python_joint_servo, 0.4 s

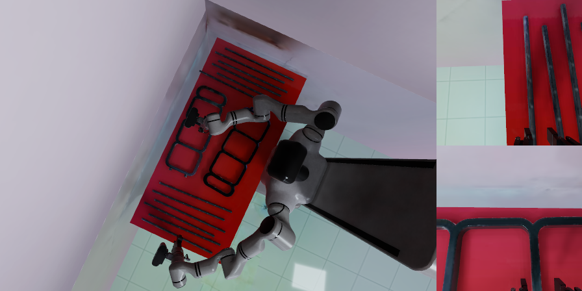R joints 75 120 -91 -45 -157 -85 217, 453 -47 54, 25 0 -97, 2 -100 0, 44. L joints -19 -76 59 45 134 87 -140, 312 569 62, 21 0 -98, -3 -100 -1, 28. Camera 302 68 1326, 2 -4 -100, -91 -42 0
right.servo_j([1.313, 2.103, -1.586, -0.782, -2.738, -1.489, 3.781])
right.gripper.move(0.044)
left.servo_j([-0.334, -1.329, 1.035, 0.780, 2.347, 1.515, -2.448])
left.gripper.move(0.028)

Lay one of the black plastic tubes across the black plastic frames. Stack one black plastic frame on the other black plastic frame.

right.servo_j([1.298, 2.116, -1.649, -0.679, -2.704, -1.362, 3.779])
right.gripper.move(0.043)
left.servo_j([-0.337, -1.375, 1.047, 0.674, 2.363, 1.405, -2.397])
left.gripper.move(0.027)
